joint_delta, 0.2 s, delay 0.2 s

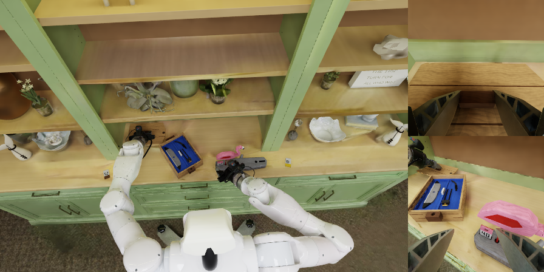R joints -85 -27 64 -136 75 37 -29, 445 -100 145, 73 39 -56, 47 -88 0, 61. L joints 27 -55 -17 -40 -76 20 1, 754 332 46, 81 -4 -59, -4 -100 2, 44. Camera -85 4 1265, 54 -2 -84, -7 -100 -2

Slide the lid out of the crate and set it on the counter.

R500500500500500500500501 L514499502483507473524456
